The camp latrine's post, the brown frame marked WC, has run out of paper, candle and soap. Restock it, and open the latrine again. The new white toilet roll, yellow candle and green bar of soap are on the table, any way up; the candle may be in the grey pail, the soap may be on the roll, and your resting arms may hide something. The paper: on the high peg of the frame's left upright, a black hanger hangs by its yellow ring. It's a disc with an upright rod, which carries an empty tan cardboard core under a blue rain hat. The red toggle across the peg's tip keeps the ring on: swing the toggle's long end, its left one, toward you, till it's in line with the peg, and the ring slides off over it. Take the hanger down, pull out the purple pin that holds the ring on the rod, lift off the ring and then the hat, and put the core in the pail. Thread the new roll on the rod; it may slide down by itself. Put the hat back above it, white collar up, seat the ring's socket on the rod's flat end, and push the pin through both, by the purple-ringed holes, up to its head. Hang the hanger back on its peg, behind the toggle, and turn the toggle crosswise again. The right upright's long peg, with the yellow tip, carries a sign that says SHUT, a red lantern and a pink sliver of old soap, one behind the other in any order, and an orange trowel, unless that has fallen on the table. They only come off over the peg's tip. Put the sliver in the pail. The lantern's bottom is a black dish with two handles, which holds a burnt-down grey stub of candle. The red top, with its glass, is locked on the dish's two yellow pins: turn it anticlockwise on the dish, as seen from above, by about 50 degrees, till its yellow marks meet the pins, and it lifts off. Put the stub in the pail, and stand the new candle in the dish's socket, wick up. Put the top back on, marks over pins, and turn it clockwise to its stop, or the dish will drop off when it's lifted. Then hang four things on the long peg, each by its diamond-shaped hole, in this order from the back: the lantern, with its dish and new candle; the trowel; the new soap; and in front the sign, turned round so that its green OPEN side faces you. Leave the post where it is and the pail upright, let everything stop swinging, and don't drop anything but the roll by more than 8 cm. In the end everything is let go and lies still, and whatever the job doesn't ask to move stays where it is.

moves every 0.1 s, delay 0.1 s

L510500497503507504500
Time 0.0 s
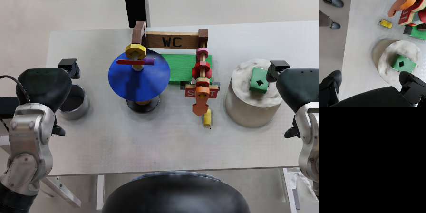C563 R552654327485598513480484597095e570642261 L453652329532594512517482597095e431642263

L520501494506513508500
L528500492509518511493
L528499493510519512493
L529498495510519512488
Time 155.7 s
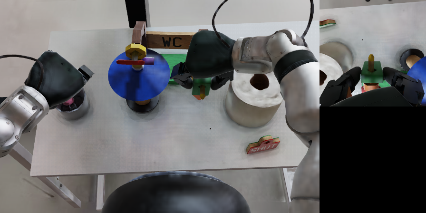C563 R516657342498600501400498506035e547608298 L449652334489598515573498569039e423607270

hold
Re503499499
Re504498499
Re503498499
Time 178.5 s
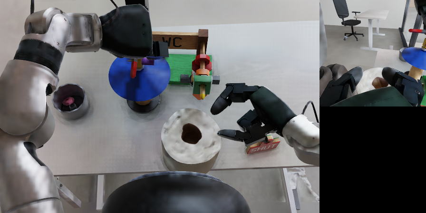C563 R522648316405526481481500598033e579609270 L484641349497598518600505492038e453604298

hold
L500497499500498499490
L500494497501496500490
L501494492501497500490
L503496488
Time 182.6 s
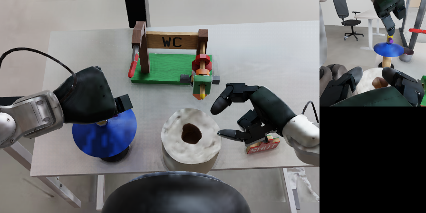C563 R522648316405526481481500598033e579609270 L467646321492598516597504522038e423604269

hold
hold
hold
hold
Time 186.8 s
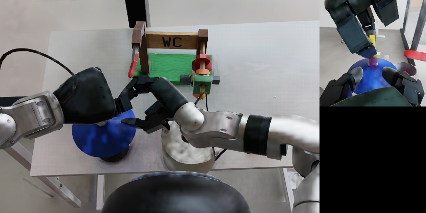C563 R478654325405525480480503598033e552624294 L467646321492598517597505522038e423604269

R493501499
R494501501
R494501500
R494501500
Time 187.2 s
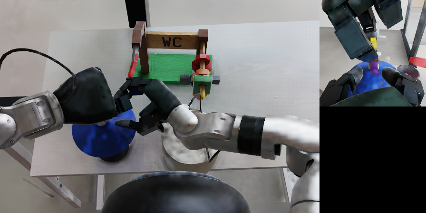C563 R475654324406525479479502598033e550625295 L467646321492598517597505522038e423604269

R496501500500500500500
R497501501
R498501501
hold
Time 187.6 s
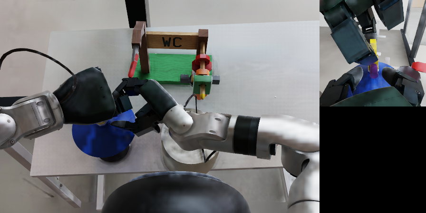C563 R473654323406525479479502598033e548625295 L467646321492598517597505522037e423604269

hold
hold
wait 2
R500500500500500500469
R500500500500500500469
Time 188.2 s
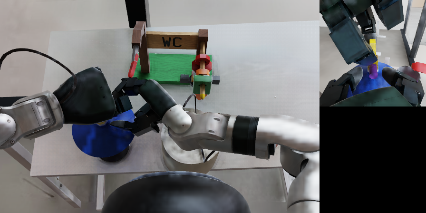C563 R473654324406525479479502598027e548625295 L467646321492598517597505522037e423604269

R500500500500500500481
R500500500500500500491
R500500500499500500491
R500500500500500500491
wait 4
R505500501
R509500502
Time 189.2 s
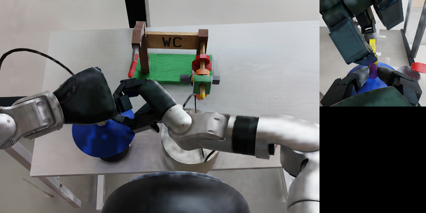C563 R473654324406525479479502598012e548625295 L467646321492598517598505522037e423604269

R512500503
R513501503
R514501503
R514501502
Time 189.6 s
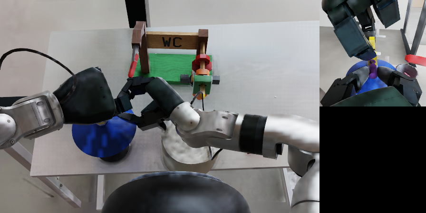C563 R477654325406525479479502598012e551624294 L467646321492598517597505522037e423604269

R516499503
R518497503
R515494492498501499491
R509492480497502497491
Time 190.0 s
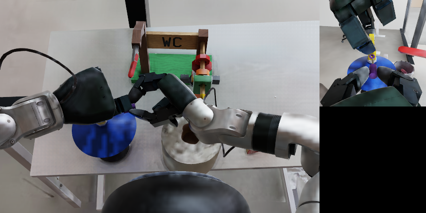C563 R483653326406526480479502598012e556622293 L467646321492598517597505522037e423604269

R511491474497502497491
R517491475498501497491
R525490476499500497491
R529491474499498497491
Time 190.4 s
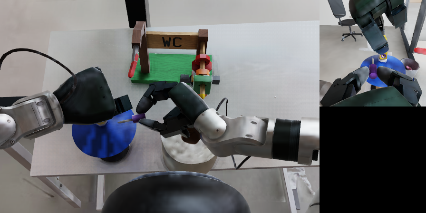C563 R488650319406529481482504598012e562619290 L467646321492598517597505522037e423604269

R520494481
R522495485500497499491e521494480
R530495488500496499491e524492474
R537492490502496498491
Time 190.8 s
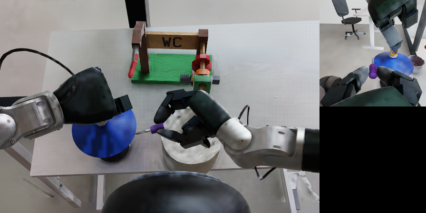C563 R498647313407531480480505598012e570614284 L467646321492598517597505522037e423604269

R528492504502494501491
R523495519502494504491
R524498531502495504491
R526501537501499503491
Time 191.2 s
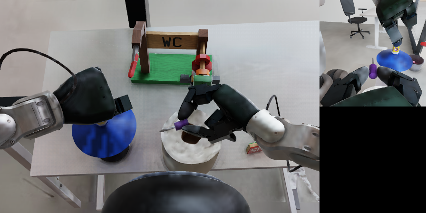C563 R507644315408530474473503596012e575611278 L467646321492598517597505522037e423604269

R525503538
R523504538500502502491
R529503534500503501491
R535501530499504500491
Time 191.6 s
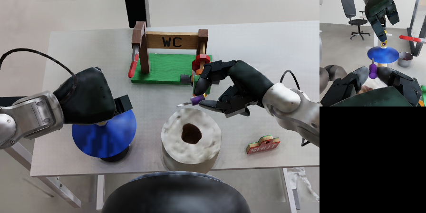C563 R515645327408527472472502596012e574613280 L467646321492598517597505522037e423604269

R538501526498505499491
R536498525499503500491
R532495523
R528493521502501500491
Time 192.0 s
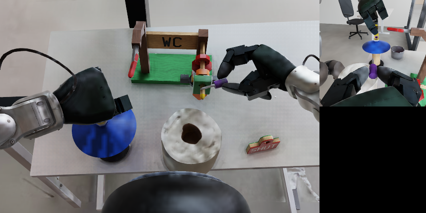C563 R526646335407527474474503596012e572615281 L467646321492598517597505522037e423604269

R524493517
R519494513
R516496511500503500491
R514496510500503501491
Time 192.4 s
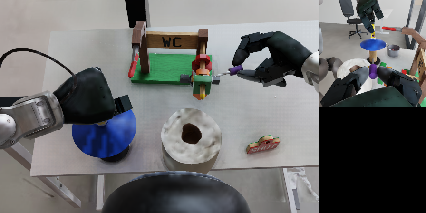C563 R533644341407528474473502596012e570616284 L467646321492598517597505522037e423604269

R512497509500503502491
R512496508500504502491
R511496508500504502491
R510496507500504502491
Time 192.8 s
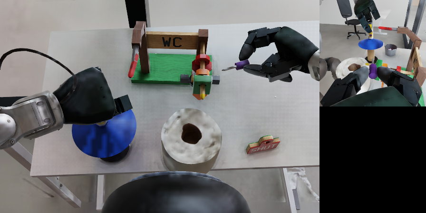C563 R536644343407527476475502597012e568617286 L467646321492598517597505522037e423604269

R510496507500503502491
R508497505
R506497504
R505498502
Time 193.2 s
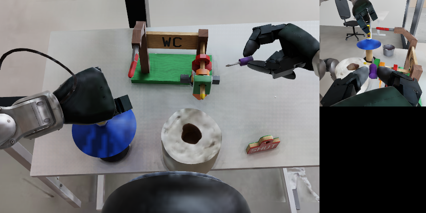C563 R537643345406525477477502597012e567617287 L467646321492598517597505522037e423604269

R503498501
R503498501
R503498501
R503499501
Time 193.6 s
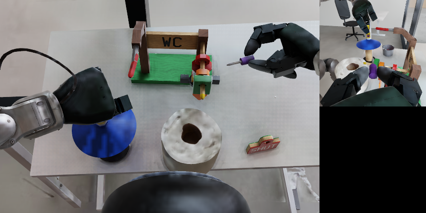C563 R538643345406525477477502597012e567617287 L467646321492598517597505522037e423604269

R502499501
R502500501
hold
hold
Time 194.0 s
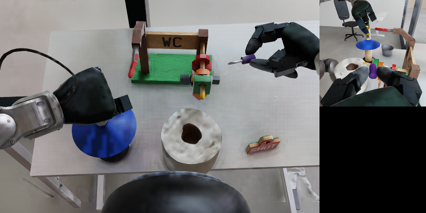C563 R538643345406525478478502598012e567617287 L467646321492598517597505522037e423604269

hold
hold
L501497502
L502495503
L502490502
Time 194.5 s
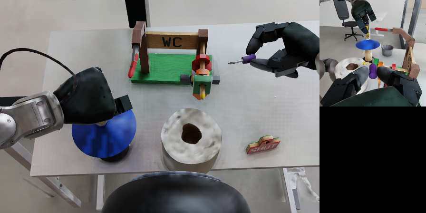C563 R538643345406525478478502598012e567617287 L467646321491598517598505521037e423604269

L501486501
L502481500500501499490
L502478500500503499490
L513485506500508498490
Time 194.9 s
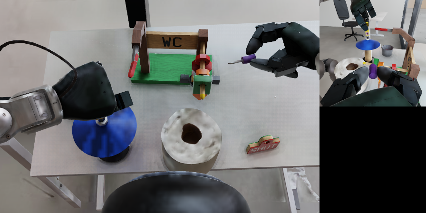C563 R538643345406525478478502598012e567617287 L467641322491598517598506520037e423603270

L522494511500512498490
L530500516500515499490
L530501519502515500490
L523501519502512501490
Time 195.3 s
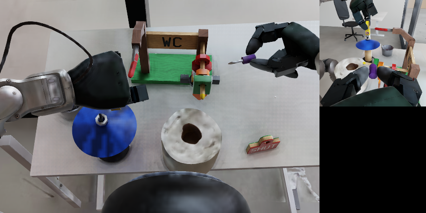C563 R538643345406525478478502598012e567617287 L477639325496598518600503504037e427604277

L515501518501509501490
L507500517501505500490
L503499516
L501498515
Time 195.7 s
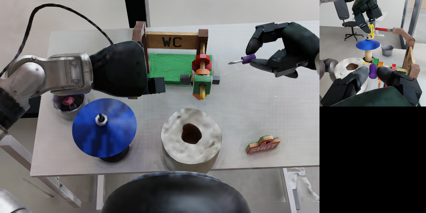C563 R538643345406525478478502598012e567617287 L482640331498598520600504493037e433606286

L502497514
L502498517
L503498520
L502498522
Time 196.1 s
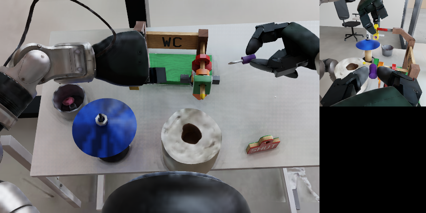C563 R538643345406525478478502598012e567617287 L483640336498598520600504492037e436606289

L500497520
L500498517
L500498513
L500498511
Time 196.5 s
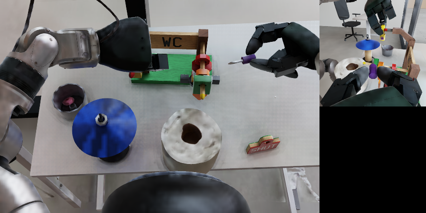C563 R538643345406525478478502598012e567617287 L484640343498598520600504493037e442606293

L500497510
L501497509
L501500508
L501502506
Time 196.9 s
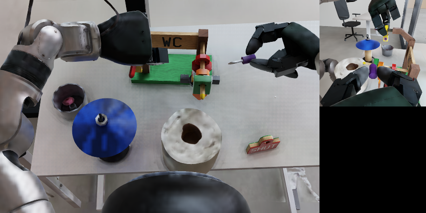C563 R538643345406525478478502598012e567617287 L484640346498598520600503493037e445606295

L501501504
hold
hold
hold
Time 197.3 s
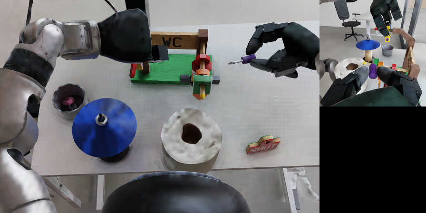C563 R538643345406525478478502598012e567617287 L484641347499598520600502493037e447606296

hold
hold
hold
hold
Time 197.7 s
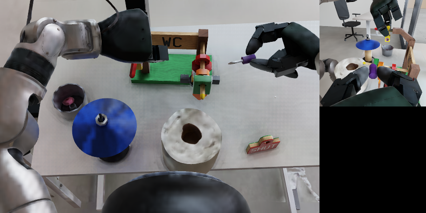C563 R538643345406525478478502598012e567617287 L484641347498598521600504493037e447606296

L501500500500501500522
L500500500500500500522
L500500499500500500518
L499498500500500500512
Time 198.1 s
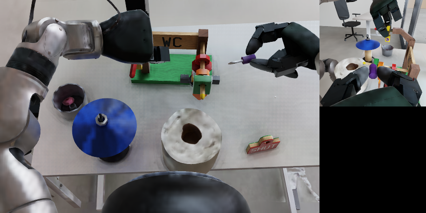C563 R538643345406525478478502598012e567617287 L484641347497598520600505493043e447606296

L499497501500499499509
L500497501500500499507
L501491500500500499506
L502484500500500499506
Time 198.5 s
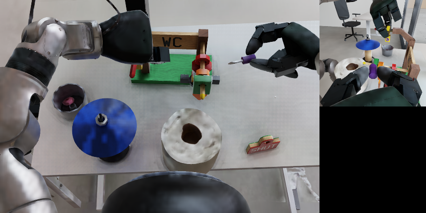C563 R538643345406525478478502598012e567617287 L484641347497598520600505493048e447605296

L501478493499497497505
L498476488497493494505
L497479480494490489500
L498484476491488487500
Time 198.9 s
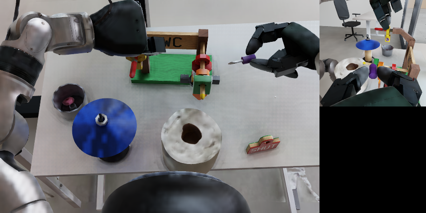C563 R538643345406525478478502598012e567617287 L482634345499598518600501500048e443603294

L495490476489486486500
L494491479489486486500
L492496483488486487500
L489498488487486488500
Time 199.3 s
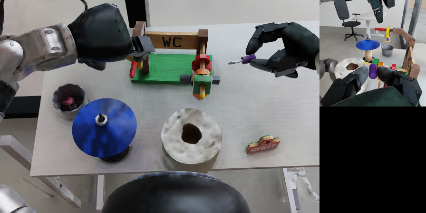C563 R538643345406525478478502598012e567617287 L478631338511599507597488520048e433604286

L488502490486486489496
L486504492486485490500
L485507493485485490500
L486509493485486491500
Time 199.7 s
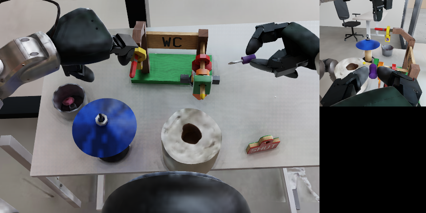C563 R538643345406525478478502598012e567617287 L472632334522597494590482540048e429605281

L485512494484486491500
L485513494484486492500
L485515494483486492500
L485515493483486492500
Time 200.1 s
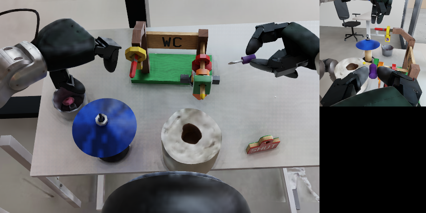C563 R538643345406525478478502598012e567617287 L467636332534592481579483558048e427606278

L484516493482486492500
L484516493482486493500
L486516493483486493500
L486516494483485493500
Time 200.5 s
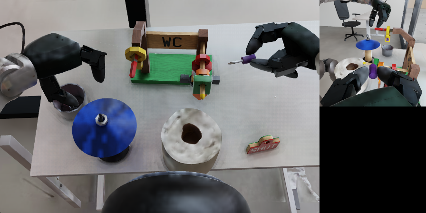C563 R538643345406525478478502598012e567617287 L462641330545583468568491573048e425607276

L494517493485488493500
L500517492488491494500
L503515493491493496500
L505512493495496498500
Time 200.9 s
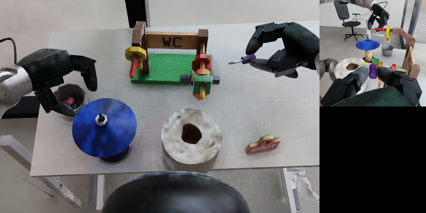C563 R538643345406525478478502598012e567617287 L460647328556574462556500583048e424608274

L504509495498498499500
L504508495
L504508496
L504508496
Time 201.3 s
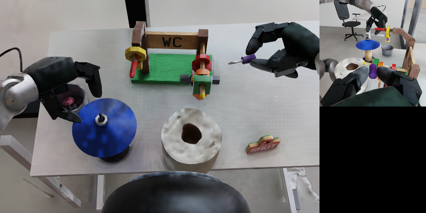C563 R538643345406525478478502598012e567617287 L462649326558572462554501584048e424609274

L503508495
L502507496
L501506497
L499504499
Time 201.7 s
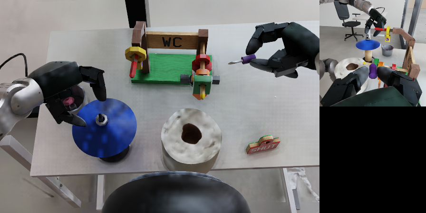C563 R538643345406525478478502598012e567617287 L463651325559571462553501585048e424609274

L499504498
L499503498
L499503499
L498503499
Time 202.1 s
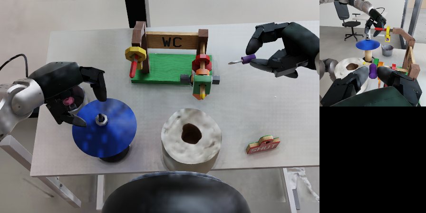C563 R538643345406525478478502598012e567617287 L463651325559571462553501585048e424609274

L498502499
hold
hold
hold
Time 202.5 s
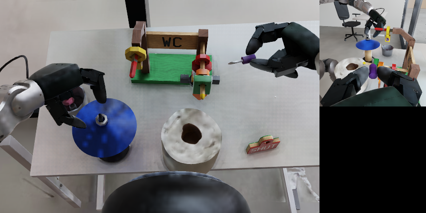C563 R538643345406525478478502598012e567617287 L463652324558572461554502584048e424609274

L502503498
L505506495
L505507495
L505507496
L504507497
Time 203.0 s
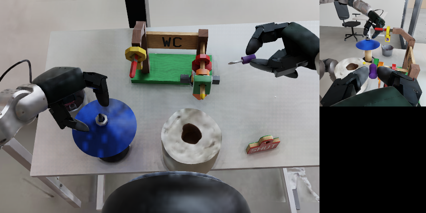C563 R538643345406525478478502598012e567617287 L464654323558572462554501584048e424610273

L505507497
L505507497
L505506498
L504505499
